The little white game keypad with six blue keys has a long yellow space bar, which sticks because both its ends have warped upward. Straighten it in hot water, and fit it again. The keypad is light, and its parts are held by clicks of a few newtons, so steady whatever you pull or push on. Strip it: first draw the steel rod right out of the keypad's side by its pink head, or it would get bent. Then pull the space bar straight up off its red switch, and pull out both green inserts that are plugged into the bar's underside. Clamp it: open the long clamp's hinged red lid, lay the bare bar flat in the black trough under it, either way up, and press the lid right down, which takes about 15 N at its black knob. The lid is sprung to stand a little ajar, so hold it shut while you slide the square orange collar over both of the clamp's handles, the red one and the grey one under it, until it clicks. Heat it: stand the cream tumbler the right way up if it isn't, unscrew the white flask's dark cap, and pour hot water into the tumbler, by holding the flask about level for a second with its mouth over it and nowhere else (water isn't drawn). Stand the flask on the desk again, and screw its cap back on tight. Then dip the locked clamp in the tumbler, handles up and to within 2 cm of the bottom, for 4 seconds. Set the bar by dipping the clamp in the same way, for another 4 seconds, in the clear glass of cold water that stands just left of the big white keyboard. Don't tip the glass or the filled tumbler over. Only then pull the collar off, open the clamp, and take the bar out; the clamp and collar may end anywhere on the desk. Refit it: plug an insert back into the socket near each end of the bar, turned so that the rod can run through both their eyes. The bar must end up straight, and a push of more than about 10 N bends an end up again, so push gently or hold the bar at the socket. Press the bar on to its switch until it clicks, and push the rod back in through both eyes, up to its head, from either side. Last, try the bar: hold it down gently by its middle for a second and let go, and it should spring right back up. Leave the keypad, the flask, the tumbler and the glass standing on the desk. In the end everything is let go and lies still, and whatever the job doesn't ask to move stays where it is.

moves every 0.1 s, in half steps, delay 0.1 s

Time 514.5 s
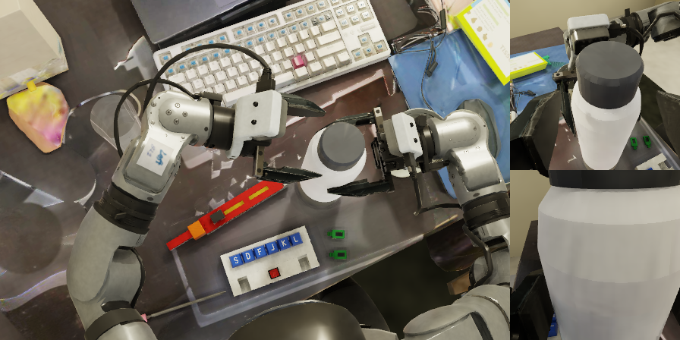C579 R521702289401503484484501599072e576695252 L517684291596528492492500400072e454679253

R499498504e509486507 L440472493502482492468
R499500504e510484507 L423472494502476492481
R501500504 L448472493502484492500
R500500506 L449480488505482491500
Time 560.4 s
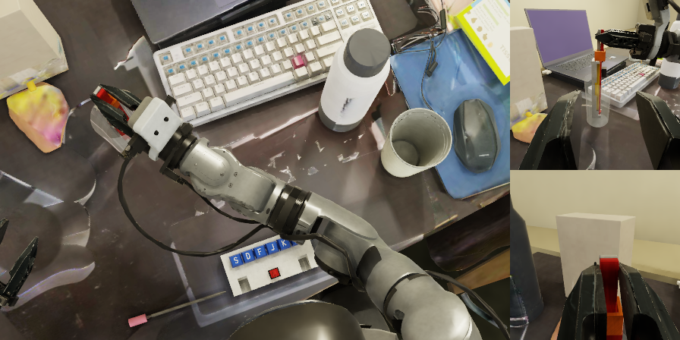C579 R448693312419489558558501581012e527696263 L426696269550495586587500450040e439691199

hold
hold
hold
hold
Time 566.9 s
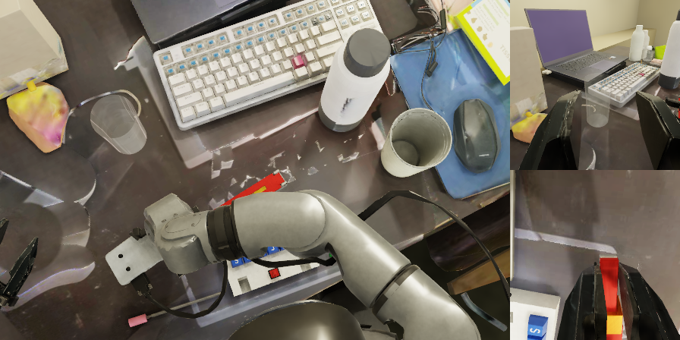C579 R468738266488599493448500585012e511674266 L426696269550495586587500450040e439691199

R507530519502508499490
R508516517503508497490
R508506517501508496490
R508506515501508498490
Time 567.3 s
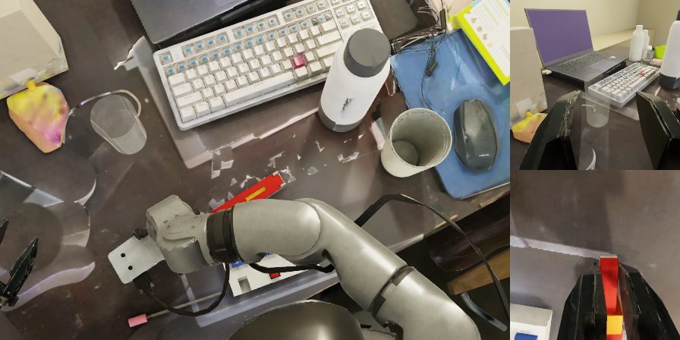C579 R467742266488599494448499585012e511677264 L426696269550495586587500450040e439691199

R509504513501508498490
R509504513501508498490
R509504513501510498490
R509504513501510498490
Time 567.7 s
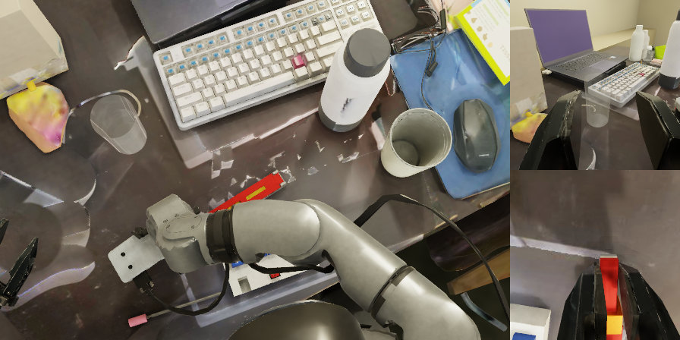C579 R467743267488599494448499585012e510677264 L426696269550495586587500450040e439691199

R509504513501510498490
R509504511499510498490
R509504511499510498490
R508504509499508498490
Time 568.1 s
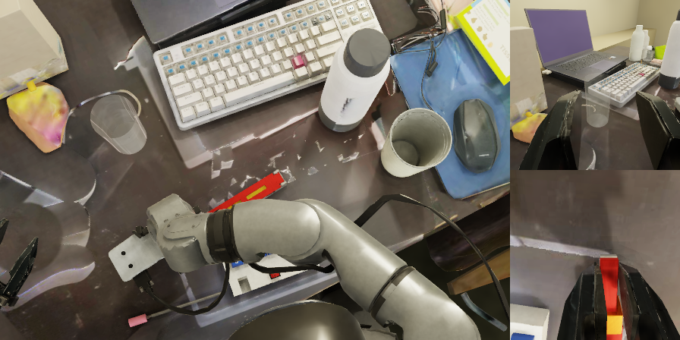C579 R467743267488599495449499586012e510677264 L426696269550495586587500450040e439691199

R508504509499506498490
R506502508499506498490
R507502506
R507502506
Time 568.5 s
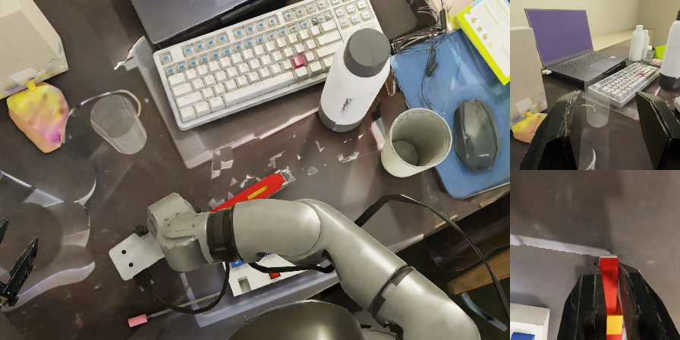C579 R468743267489599494449499586012e511677264 L426696269550495586587500450040e439691199

R507502506
R506502508
R506502508501506498490
R506502508501506498490
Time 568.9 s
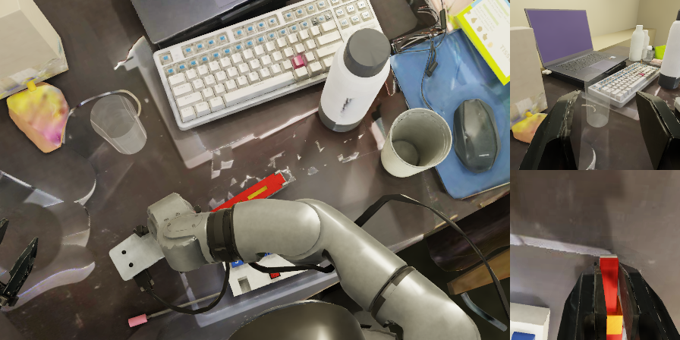C579 R468743267489599494449499586012e511677264 L426696269550495586587500450040e439691199

R506502508501506498490
R506502508
R504502507
R504502507
R503502505
hold
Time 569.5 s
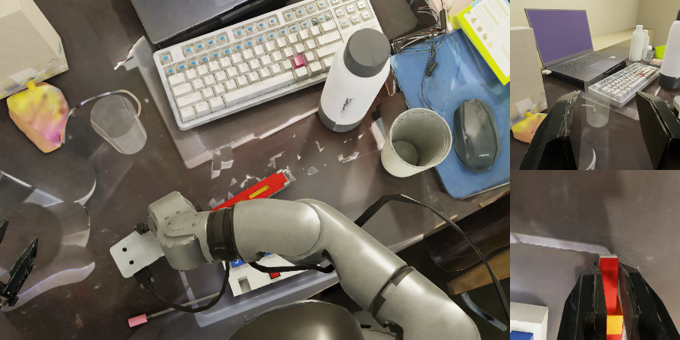C579 R468743268489599495451499587012e511677264 L426696269550495586587500450040e439691199

hold
R502504501
R502506501
R500506500500500500523
R500504500499500502523
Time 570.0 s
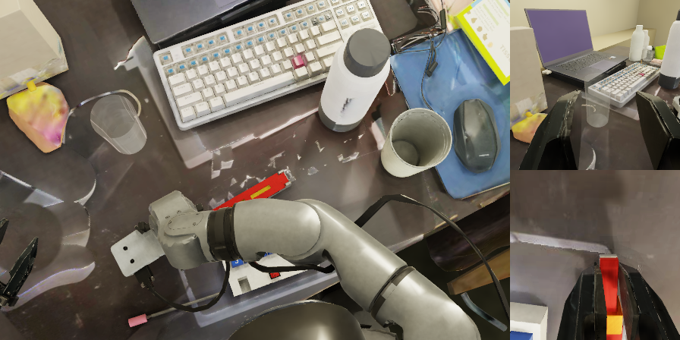C579 R468743268490599495451499587014e511677264 L426696269550495586587500450040e439691199

R501504498499500502517
hold
hold
hold
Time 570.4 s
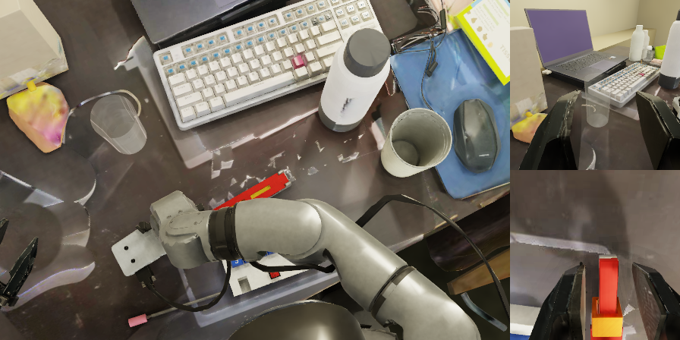C579 R468744268489599495452499587033e511677264 L426696269550495586587500450040e439691199

hold
R500470500 L525518499494510507500
R502440501 L551536498488518513500
R502434499 L557542496485522515500
R520452497489498509500 L563546497485522516500
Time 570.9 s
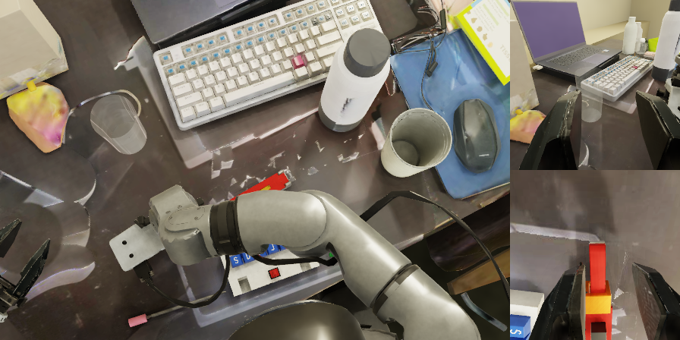C579 R469738270488599497452497588033e513675267 L431700268555500583583501445040e439691199

R535468508484498518500 L565550498485524516500
R537474515486498521500 L561546497485522516500
R535482502485494523500 L561548497485522516500
R536486506484494527500 L566550496482524518500
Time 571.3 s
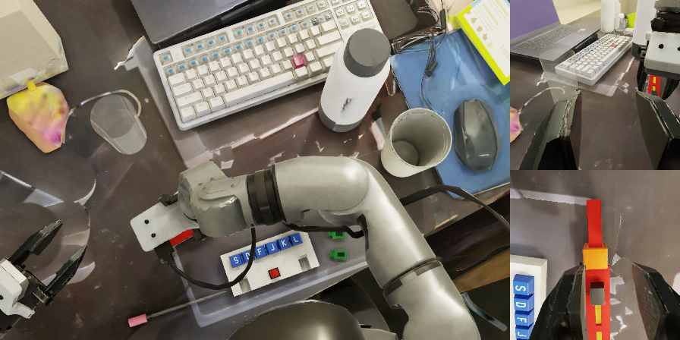C579 R476733274481598491453499588033e524672276 L441707268565513575575503434040e439691198

R535490514486496525500 L559544496485522516500
R530488511485494529500 L562546495485524516500
R532486513485494531500 L564550495483524516500
R532486520488496528500 L559546496483522516500
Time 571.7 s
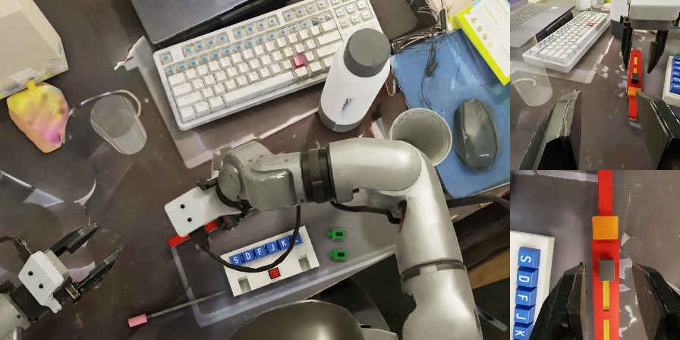C579 R485733277468593482453501589033e538674280 L451714267573525564565504424040e439691198

R509486507493494519500 L559550496483520516500
R492486498497494512500 L559554496485520516500
R490490497500496506500 L557554496485520515500
R493492502 L548552499489516509500
